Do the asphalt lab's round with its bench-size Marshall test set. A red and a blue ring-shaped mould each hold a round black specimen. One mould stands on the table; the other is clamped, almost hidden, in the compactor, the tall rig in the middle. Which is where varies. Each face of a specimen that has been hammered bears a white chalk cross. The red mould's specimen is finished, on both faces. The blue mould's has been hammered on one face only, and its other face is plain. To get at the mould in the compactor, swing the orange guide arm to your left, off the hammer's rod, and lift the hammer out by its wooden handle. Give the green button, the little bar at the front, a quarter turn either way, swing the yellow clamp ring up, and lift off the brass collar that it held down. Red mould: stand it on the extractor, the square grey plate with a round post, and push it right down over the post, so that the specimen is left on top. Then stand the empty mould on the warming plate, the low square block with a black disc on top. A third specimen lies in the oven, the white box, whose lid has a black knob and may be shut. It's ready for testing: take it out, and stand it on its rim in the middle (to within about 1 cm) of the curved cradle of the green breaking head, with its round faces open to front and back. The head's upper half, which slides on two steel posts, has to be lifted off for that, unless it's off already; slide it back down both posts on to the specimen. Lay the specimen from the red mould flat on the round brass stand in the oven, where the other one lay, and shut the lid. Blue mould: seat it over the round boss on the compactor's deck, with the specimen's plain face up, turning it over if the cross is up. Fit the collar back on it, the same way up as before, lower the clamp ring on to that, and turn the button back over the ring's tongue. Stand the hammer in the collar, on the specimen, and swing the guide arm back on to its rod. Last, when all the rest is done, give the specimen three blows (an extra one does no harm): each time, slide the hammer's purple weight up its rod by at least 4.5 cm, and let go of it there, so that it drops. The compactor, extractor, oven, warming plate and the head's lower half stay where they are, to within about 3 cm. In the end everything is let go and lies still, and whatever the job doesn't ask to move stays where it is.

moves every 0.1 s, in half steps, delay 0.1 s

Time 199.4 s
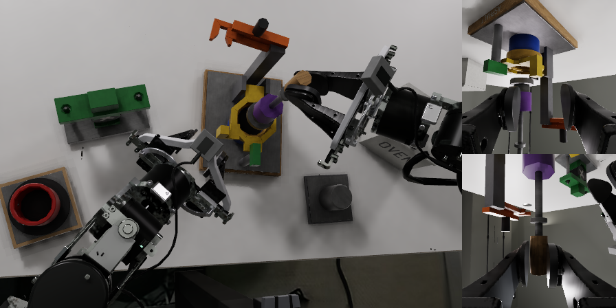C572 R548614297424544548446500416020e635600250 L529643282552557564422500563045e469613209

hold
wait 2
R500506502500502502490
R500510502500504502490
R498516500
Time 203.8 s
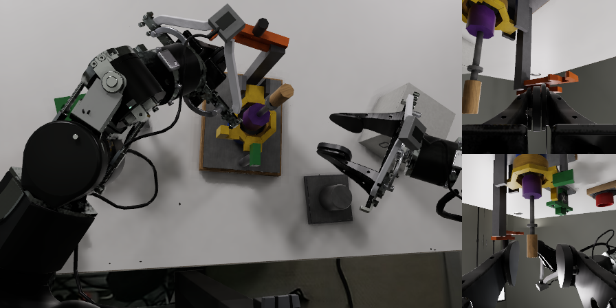C572 R566625284420544540455499411045e649591232 L531622315562559551436500577000e475609245

R528520493496500492500 L505446612504512502500
R522514497498500494500 L534486580502516502500
R516510501498502494500 L559516555500518502500
R514510503498502494500 L563528525498518500500
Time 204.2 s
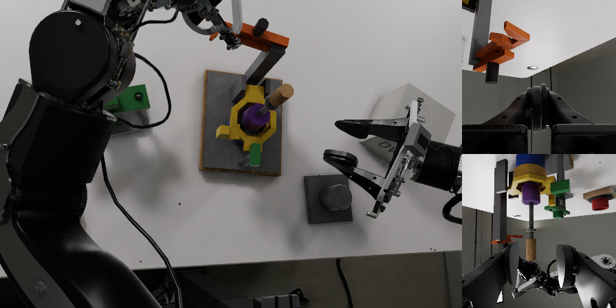C572 R568626282420545539456499410045e650589231 L534618331565560546444498582000e481602261

R512510503498502494500 L550524510498512500500e521482527
R512510503498502494500 L532512506500508500500e501478518
R512510503498502494500 L516510505500506504500
R512510503498502494500 L504502504
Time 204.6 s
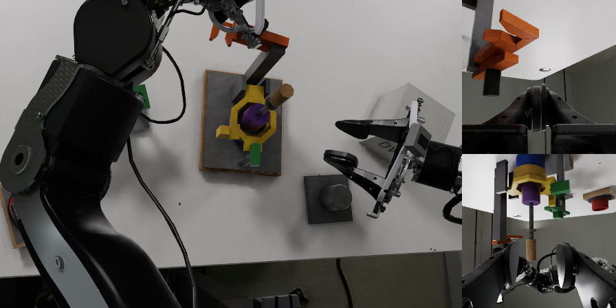C572 R568626282420545539456499410045e650589231 L541622333568561541449499586000e485600265

R512510503498502494500
R512510503498502494500 L504500500
R510506502
R506504502 L504500500
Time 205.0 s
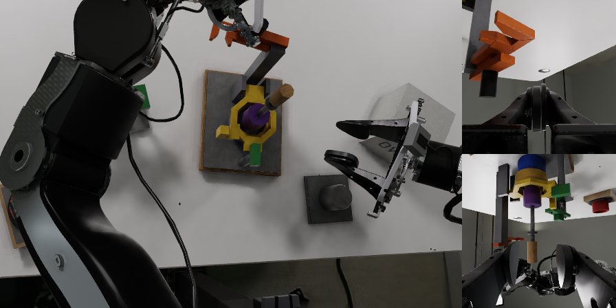C572 R569627283421547539455500410045e650589231 L540622333568561541449499586000e485600265

R504502500 L504500500
L504500500
L504498500
L504498500
hold
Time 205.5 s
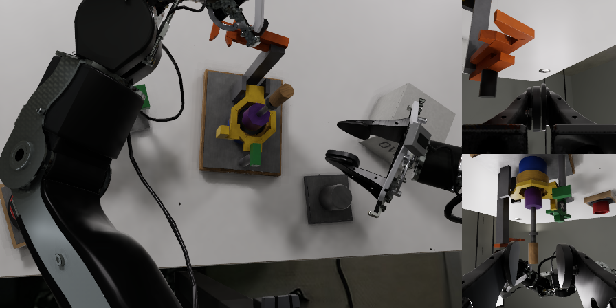C572 R570627283421547539455500411045e650588231 L541622333568561541449498586000e486600266

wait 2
L504528498498500500500
L508554498496498498500
L499556480494496498500
L488544463494494498500e467512470
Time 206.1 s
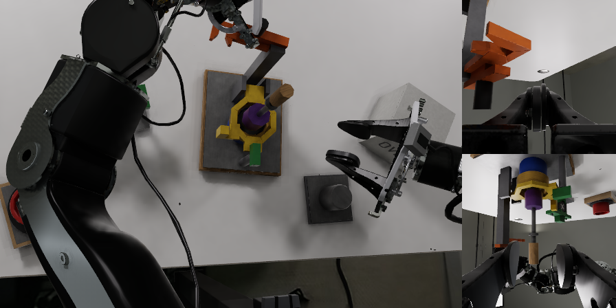C572 R570627283421548539455500411045e650588231 L542628333568561541448500585000e485601264

L474522449496494500500e446506459
L461516440496494506500
L467516432496492506500
L475516429496492504500
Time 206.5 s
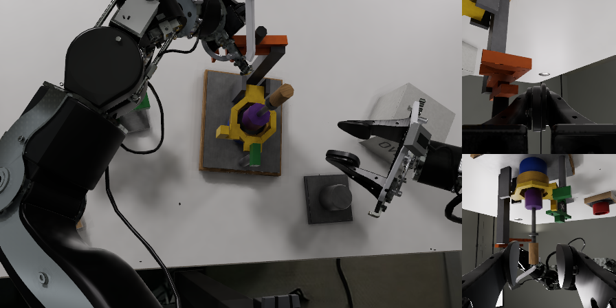C572 R570627283421548539455500411045e650588231 L539629324566560545444500583000e478604257

L490516427496492504500
L497512432498492504500
L513508437500492502500
L521506441498492500500
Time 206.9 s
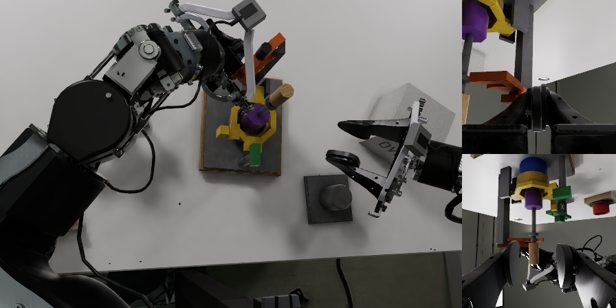C572 R570627283421548539455500411045e650588231 L539630312562561549439499579000e474606249

L528506451498494500500
L530504461
L529504471498498498500
L533504474498498498500
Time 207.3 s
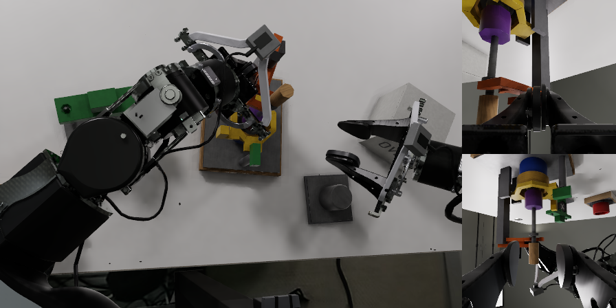C572 R570627283421548539455500411045e650588231 L544630306560561552435499576000e474609246

L527504479
L523502481
L515504485
L513504487
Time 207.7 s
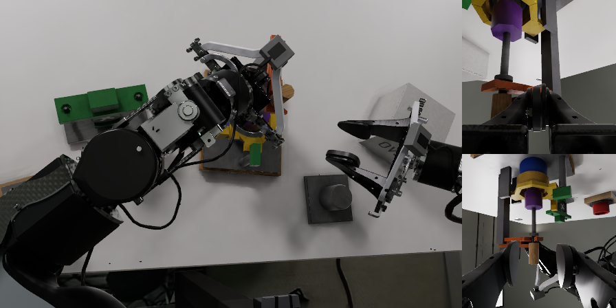C572 R570627283421548539455500411045e650588231 L546630304558561554433498574000e475610246

L500504490496502498500
L488504491
L488504491
L490506496
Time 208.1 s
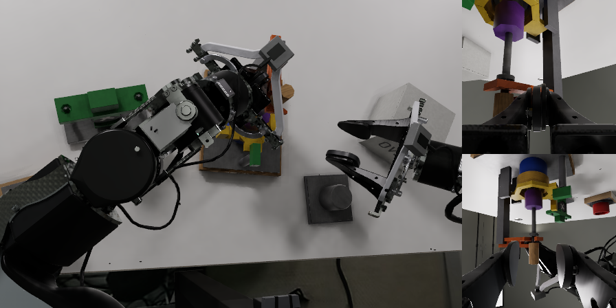C572 R570627283421548539455500411045e650588231 L546630303560561552435500576000e475610245

L494504498
L496502498
L496502498
L494502498
L494502498
L496502500
hold
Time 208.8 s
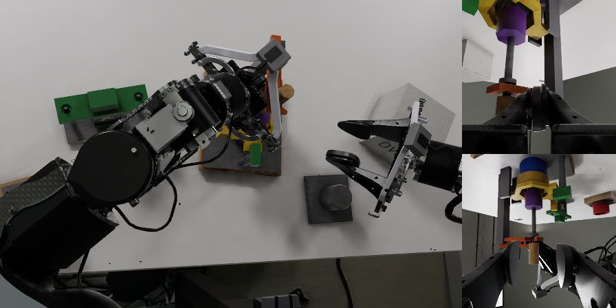C572 R570627283421548539455500411045e649590230 L545631303559562551435500576000e473609244

hold
R486512503502516502507 L474474505502502496500
R472522505504532504507 L449446510506504494500
R450536498502544508500 L422426534514508491500
R438544495502552510500 L417416552519514483500
R432554493499558512500 L427438551515506487540
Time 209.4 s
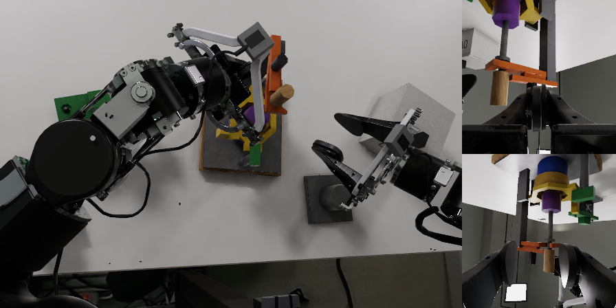C572 R567633288439544566429506430051e643600227 L536619306571552548444501583000e468604243

R428556492499562514500 L446456537510502492540
R428552490501558516500 L473474519506504494535
R428548490499552514500e357598435 L479478517506502496515
R446536493498538510500e381568438 L488488509
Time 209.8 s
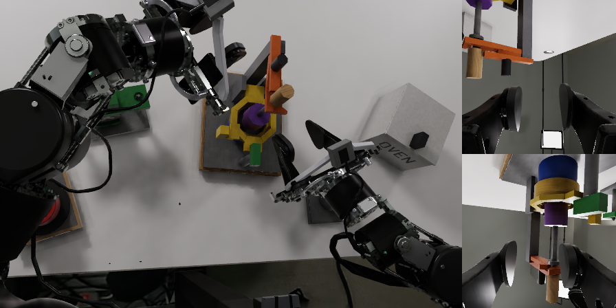C572 R557642289469538587407505464051e625618221 L530613311574546548446500584044e465600243

R464524496497528512500 L492492508
R480514501500518506500 L496496504
R482510501502514504500e444516463 L496496504
R484504499502508504500e456512466 L496494502e492488502
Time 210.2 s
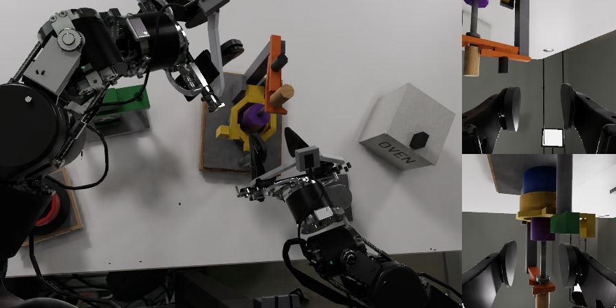C572 R552646290481537591402502478051e612625214 L529613311574546548446499584045e464600243

R490504494498504504500 L496496502e492488502
R496500498 L494498502
R496498500 L496498502
R496498500
